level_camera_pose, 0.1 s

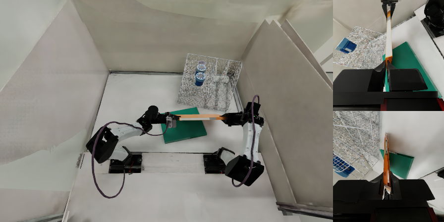R 365 794 397, -16 83 53, 2 54 -84, 14. L 86 780 390, 99 13 10, 1 54 -84, 2. Camera 966, 1 87 49, 100 -1 0
R591699349484583553502554416014 L522695348599513510501554416002

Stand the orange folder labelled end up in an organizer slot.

R591695348484584551501552415000 L521692347598515510501552415000
